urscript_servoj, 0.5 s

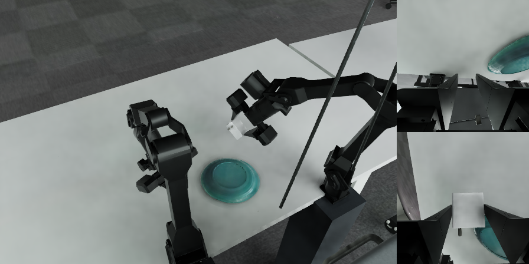R joints 30 76 48 -28 5 97, 297 -93 101, 53 20 -82, -77 -30 -57, 54. L joints -7 103 68 -88 16 -18, 181 180 75, -55 -21 -81, 30 -95 5, 34. Camera -359 420 871, 63 -35 -70, -48 -88 0
servoj([0.5264, 1.3283, 0.8352, -0.4831, 0.0895, 1.6983]) # right
rq_move(94) # right
servoj([-0.1193, 1.8059, 1.1939, -1.5366, 0.2808, -0.3225]) # left
rq_move(153) # left

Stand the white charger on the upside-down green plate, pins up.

servoj([0.6866, 1.0631, 0.4772, -0.1205, -0.1808, 2.4910]) # right
rq_move(130) # right
